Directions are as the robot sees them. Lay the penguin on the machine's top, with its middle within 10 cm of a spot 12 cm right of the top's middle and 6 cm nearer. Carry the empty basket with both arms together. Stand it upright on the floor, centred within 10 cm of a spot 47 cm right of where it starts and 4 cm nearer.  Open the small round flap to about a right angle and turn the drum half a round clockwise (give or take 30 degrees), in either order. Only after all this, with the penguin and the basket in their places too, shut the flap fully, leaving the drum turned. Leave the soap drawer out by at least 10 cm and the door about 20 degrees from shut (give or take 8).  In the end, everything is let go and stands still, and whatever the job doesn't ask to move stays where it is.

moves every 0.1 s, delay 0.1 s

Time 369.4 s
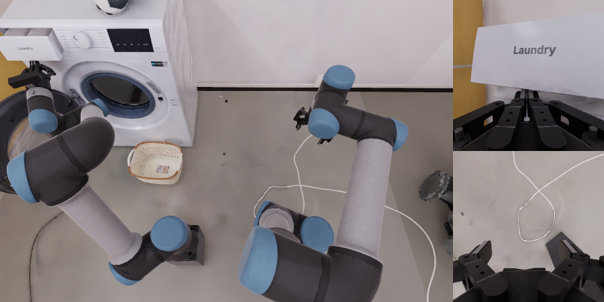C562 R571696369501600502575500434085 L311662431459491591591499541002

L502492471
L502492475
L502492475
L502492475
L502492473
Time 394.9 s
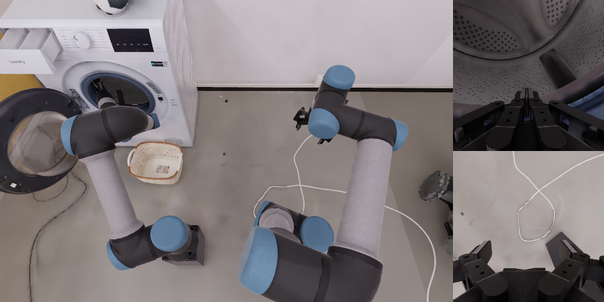C562 R571696369501600502575500434085 L333727467450511586486597479002

L502495494
L502496495
L502496495
L502496495
L502496495
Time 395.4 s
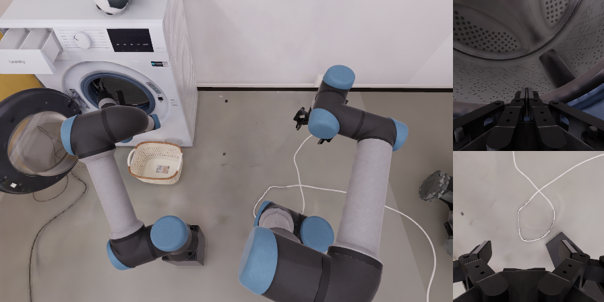C562 R571696369501600502575500434085 L334727466450511586486597479002

L502496495
L502496495
L502496495
L501495495
L501495495
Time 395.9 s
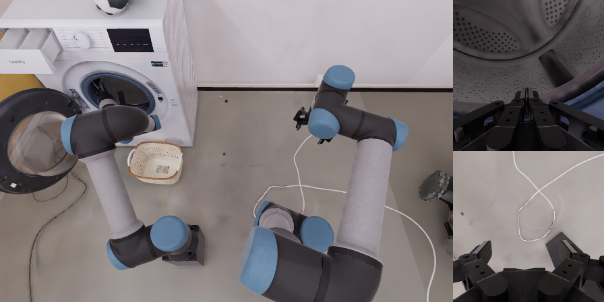C562 R571696369501600502575500434085 L335727465450511586486597479002

L500495496
L500495497
L499495498
L499496498
L499496498
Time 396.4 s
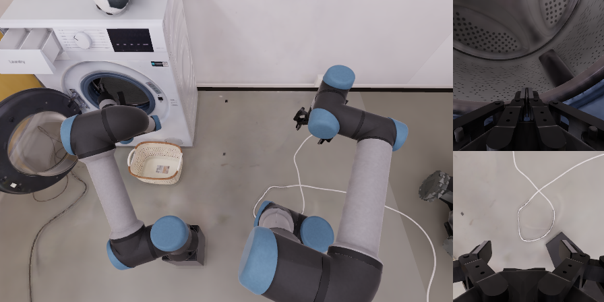C562 R571696369501600502575500434085 L335727464450511586486597479002

L499497498
L500498499
hold
hold
hold
